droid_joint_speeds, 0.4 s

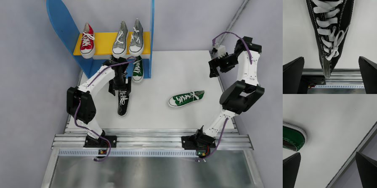R joints -23 112 115 -75 -22 -50, 398 -433 187, 39 23 -89, 50 -86 -1, 85. L joints -24 101 86 -70 -3 -23, 286 177 120, 9 1 -100, 1 -100 -1, 85. Camera -110 24 859, 47 3 -88, 0 -100 -3

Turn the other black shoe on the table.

[0.00, 0.00, 0.00, 0.00, 0.00, 0.00, 0.00, 0.00, -0.01, -0.01, 0.02, 0.00, 0.00, 0.00]
